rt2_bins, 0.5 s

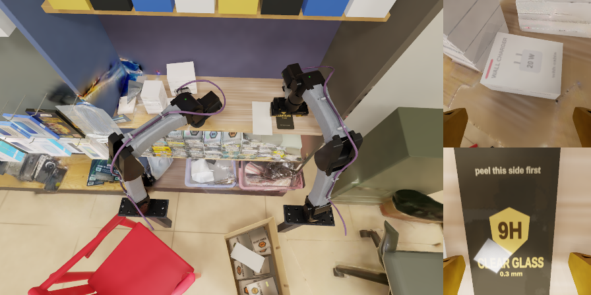R 376 -239 713, 20 0 -98, 4 -100 1, 88. L 332 189 756, 62 44 -65, 46 -87 -15, 90. Camera -187 8 1464, 46 2 -89, 5 -100 0

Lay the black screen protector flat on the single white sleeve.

0 127 128 128 129 126 128 55 128 128 128 128 128 128 9
